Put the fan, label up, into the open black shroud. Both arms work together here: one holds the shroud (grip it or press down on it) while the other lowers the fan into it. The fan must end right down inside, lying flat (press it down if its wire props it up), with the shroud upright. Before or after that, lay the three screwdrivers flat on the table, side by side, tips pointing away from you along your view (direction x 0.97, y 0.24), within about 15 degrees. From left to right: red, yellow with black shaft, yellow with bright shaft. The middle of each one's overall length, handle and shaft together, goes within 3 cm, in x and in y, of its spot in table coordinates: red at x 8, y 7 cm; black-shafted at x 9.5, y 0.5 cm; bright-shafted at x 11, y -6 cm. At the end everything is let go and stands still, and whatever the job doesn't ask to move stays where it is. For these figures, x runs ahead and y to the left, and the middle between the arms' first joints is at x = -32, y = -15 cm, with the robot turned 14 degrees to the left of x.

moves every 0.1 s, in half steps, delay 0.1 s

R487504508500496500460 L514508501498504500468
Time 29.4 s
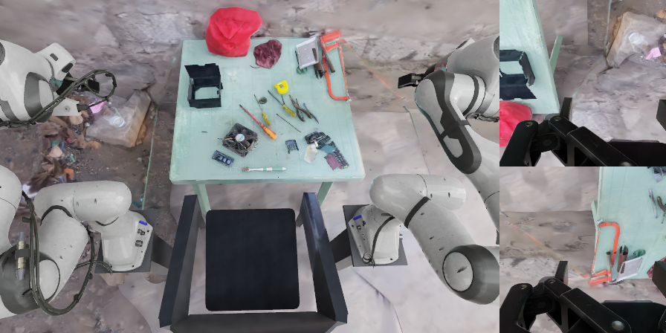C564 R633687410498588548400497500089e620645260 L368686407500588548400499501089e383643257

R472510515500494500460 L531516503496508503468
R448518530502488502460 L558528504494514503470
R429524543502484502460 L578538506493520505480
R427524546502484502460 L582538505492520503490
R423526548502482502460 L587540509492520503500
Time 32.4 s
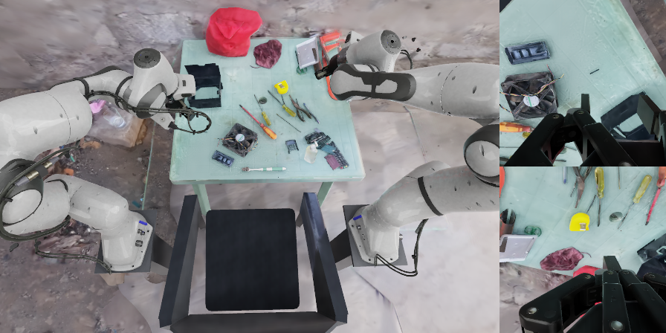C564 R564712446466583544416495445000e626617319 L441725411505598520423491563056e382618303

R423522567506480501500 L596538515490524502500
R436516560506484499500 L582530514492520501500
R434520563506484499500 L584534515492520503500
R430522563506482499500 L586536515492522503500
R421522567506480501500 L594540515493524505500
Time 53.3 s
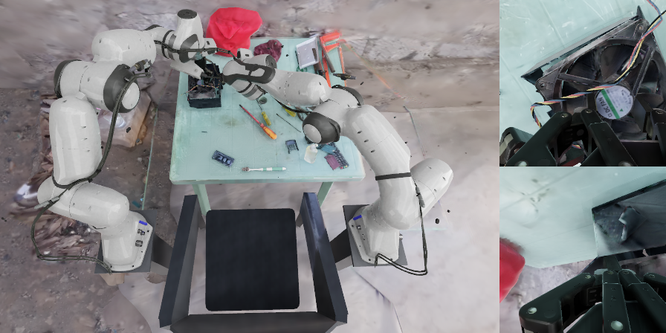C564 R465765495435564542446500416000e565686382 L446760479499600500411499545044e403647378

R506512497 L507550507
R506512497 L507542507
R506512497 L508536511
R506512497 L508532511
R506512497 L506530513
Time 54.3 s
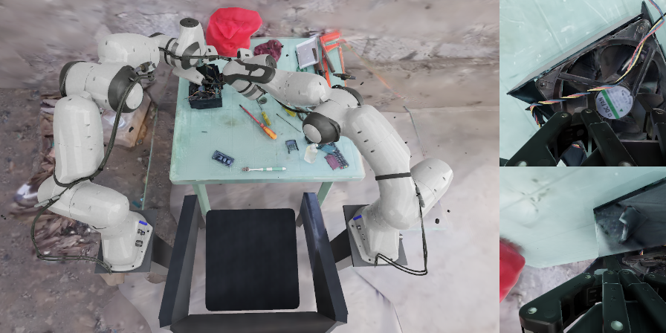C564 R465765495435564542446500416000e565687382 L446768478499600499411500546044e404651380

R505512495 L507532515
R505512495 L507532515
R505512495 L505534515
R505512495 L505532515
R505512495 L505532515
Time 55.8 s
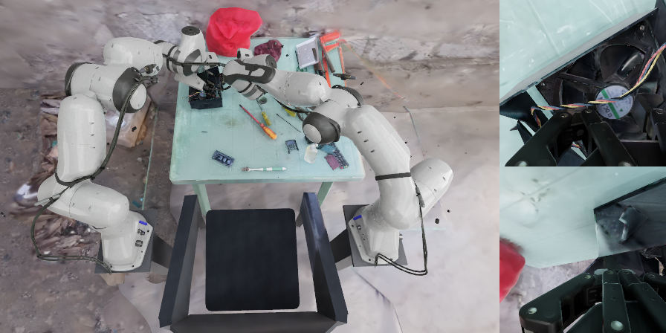C564 R465765495435564542446500416000e565687382 L446776478499600499411500546044e404654383

R505512495 L506512513
R505512495 L504508509
R505512495 L503508508
R505512495 L501508506
R505512495 L501508504
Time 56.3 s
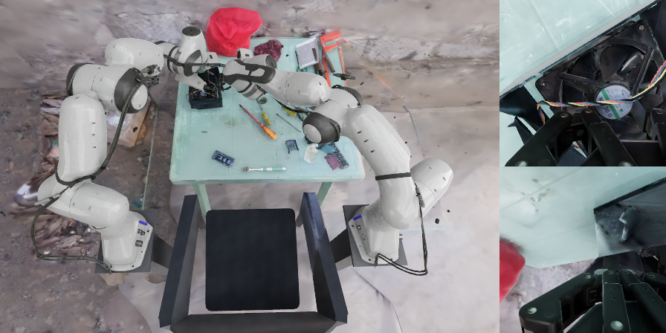C564 R465765495435564542446500416000e565687382 L447777479499600500411499546044e405655383

R505512495 L500500500
R505512495
R505512495
R505512495
R505512495 L500500500500500500514
R505512495 L500500500500500500511
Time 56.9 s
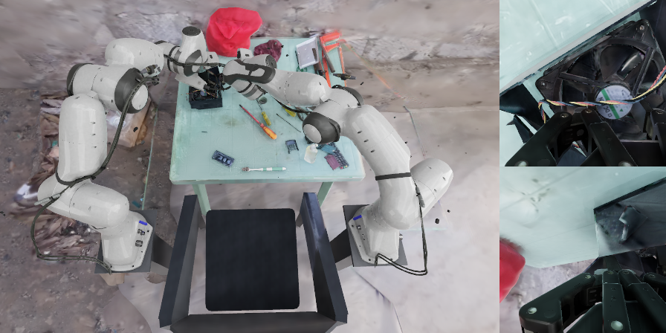C564 R465765495435564542446500416000e565687382 L447777480500600500411499546044e405655383

R505512495 L500500500500500500511
R505512495
R505512495 L500498498
R505512495 L499496496
R505512495 L499496496
R505512495 L497496496
R505512495 L497496496
R505512495 L497496496
R505512495 L497496496
R505512495 L497484496
R505512495 L497472496
R505512495 L497446496
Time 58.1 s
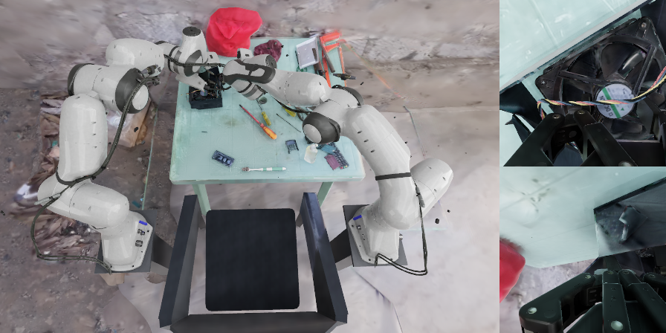C564 R465765495435564542446500416000e565687382 L448777480500600501411499546055e405655383

R505512495 L497424494
R505512495 L494406489
R505512495 L491396483
R505512495 L491406481
R505500495 L480412469499504496500
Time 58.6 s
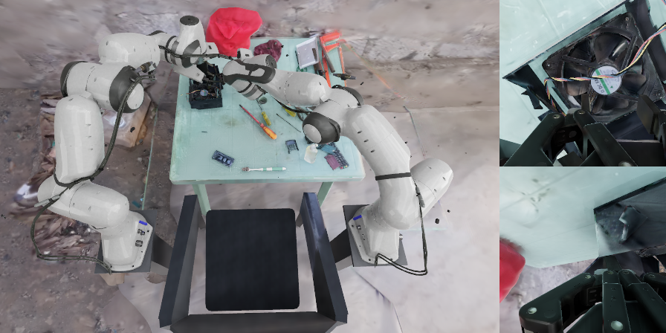C564 R465765495435564542446500416000e565687382 L447764482499600503411498546055e404650380

R505488495 L468420457503510493500
R505480495 L460430448504512491500
R510470488497500496540 L448434436508516486500
R515458483497502494540 L444438427511518484500
R520448476495502493540 L439440420513520481500
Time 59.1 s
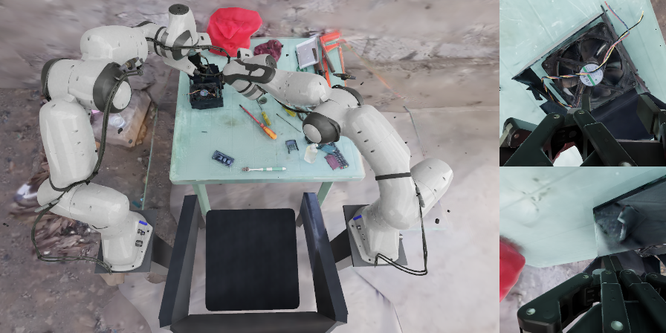C564 R465765495435564542446500416008e565686381 L442750479502600507414498550055e399640371

R537446457490504488540 L436440414515520483500
R550446440485506482540 L435438412515520483500
R560454426480508481534 L440440413515520483500
R571462412478510478525 L445446419514518485500
R584470403475512476516 L450452426514516487500
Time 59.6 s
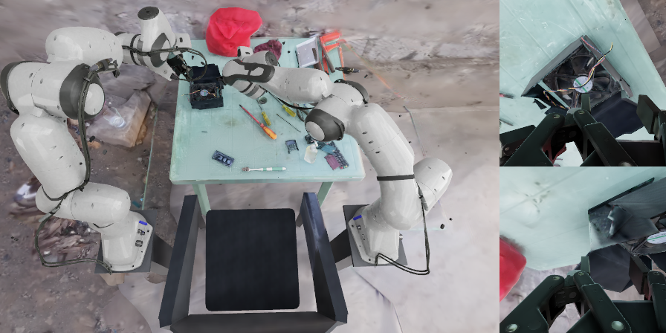C564 R468761490439569540445501416051e565677378 L430740470512598516419500559055e391627357

R595474397473512474507 L455456433514516487500
R581474418478512480500 L472470448510512490500
R584472416478512480500 L475474454509510492500
R588474413476512480500 L481476461509510492500
R595476406474514478500 L481474463509510492500
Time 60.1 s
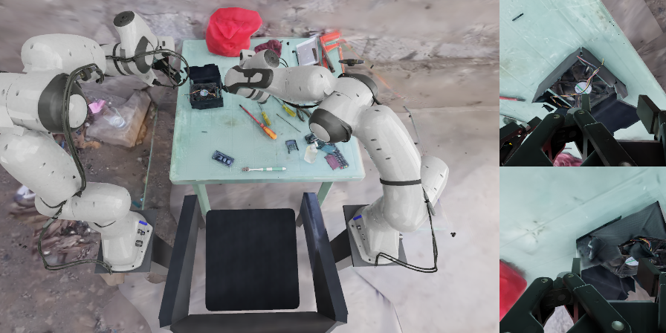C564 R477762478450579535443500418063e565663371 L423733462519596521424500565055e388621344

R580472423479514484500 L484480470507508495500
R581470418479514484500 L487484474505506495500
R584472414478514482500 L492486477505506495500
R593474406476516480500 L492488479505506495500
R578472423481514485500 L495490483503504495500
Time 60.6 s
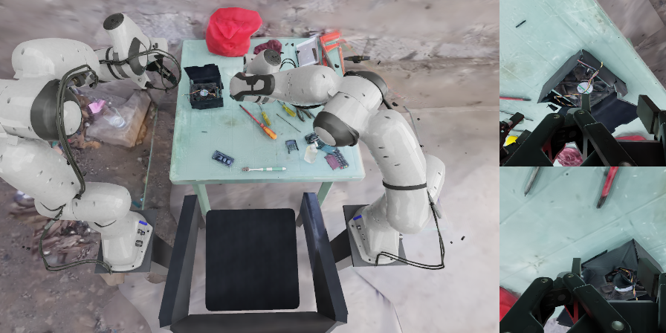C564 R487763467461588528440500420063e565654363 L420730459522595524426500568055e387620339

R579470419481516485500 L498492486
R584472414479516484500 L500494488
R593474406476518480500 L500496490
R578472423481516485500 L500498490
R579470421481516485500 L501498492
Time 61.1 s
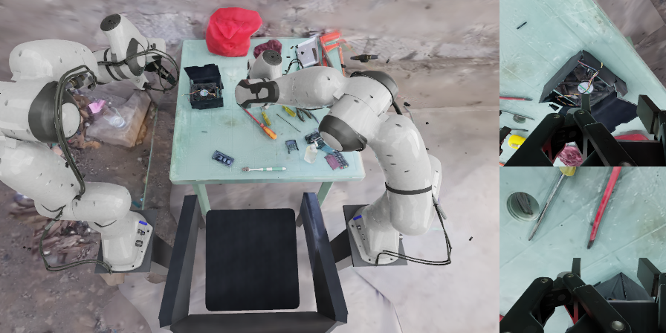C564 R496763456473594522437500422063e567646356 L419729458523594524427500568055e387619337

R582472414479518485500 L501496492
R590474404476518482500 L503496493
R573474422481516487500 L504498497
R575474419481516485500 L502498500
R580476414479518484500
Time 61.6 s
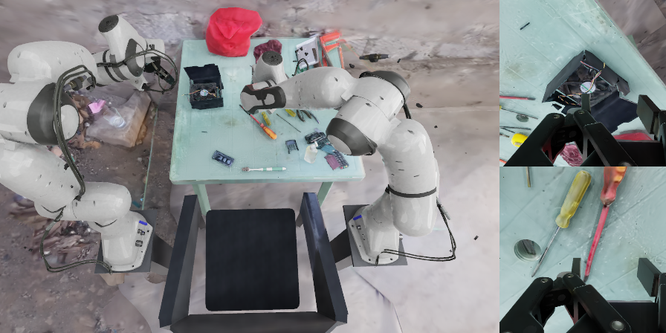C564 R506763445484598514435501424063e569641350 L419729457524594524427501569055e387619336

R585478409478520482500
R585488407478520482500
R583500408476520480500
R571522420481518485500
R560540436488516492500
